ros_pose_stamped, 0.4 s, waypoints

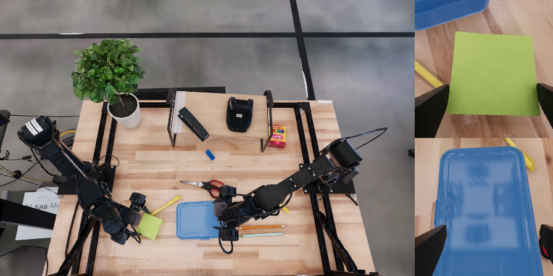R -158 -27 119, 1 60 -80, 100 0 1, 79. L -177 244 56, -21 -57 -79, -94 35 0, 74. Camera -291 14 1051, 42 -1 -91, -1 -100 1
right_pose: {position: {x: -0.1583, y: -0.0269, z: 0.1186}, orientation: {x: -0.671, y: -0.669, z: -0.228, w: 0.223}}
right_gripper: {position: 0.0794}
left_pose: {position: {x: -0.1772, y: 0.2439, z: 0.0561}, orientation: {x: 0.541, y: -0.776, z: 0.183, w: 0.265}}
left_gripper: {position: 0.0742}

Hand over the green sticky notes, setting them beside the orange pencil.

right_pose: {position: {x: -0.1557, y: -0.0156, z: 0.1218}, orientation: {x: -0.667, y: -0.663, z: -0.244, w: 0.237}}
right_gripper: {position: 0.0796}
left_pose: {position: {x: -0.1603, y: 0.1114, z: 0.0989}, orientation: {x: 0.634, y: -0.703, z: 0.216, w: 0.239}}
left_gripper: {position: 0.0578}
